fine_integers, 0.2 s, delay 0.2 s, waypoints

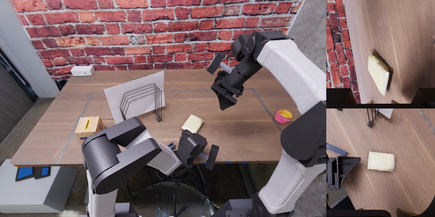R 350 -192 216, 20 35 -91, 87 -49 0, 59. L 327 -49 46, 80 -38 -46, -42 18 -89, 31. Camera -73 53 630, 70 -1 -72, -2 -100 -1
34972,-19180,21552,-24929,-14565,-5313,5854,32695,-4934,4585,-12476,19317,-11874,3132

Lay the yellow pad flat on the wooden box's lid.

34964,-19120,21528,-24832,-14610,-5406,5860,34685,-5836,3521,-12284,18999,-12189,3210
